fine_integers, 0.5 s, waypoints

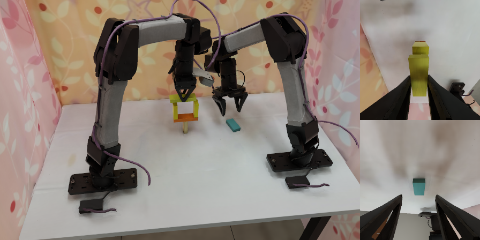R 250 -150 57, -34 -9 -94, 24 -97 1, 62. L 223 38 163, -1 3 -100, -100 -2 1, 28. Camera -571 159 731, 76 -11 -64, -14 -99 0
24953,-14975,5680,30245,3625,-5399,6180,22338,3817,16338,-22319,21921,400,2770

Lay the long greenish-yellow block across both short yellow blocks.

24945,-14978,5676,30244,3625,-5403,6086,22269,2999,16763,-22186,22283,-28,1104
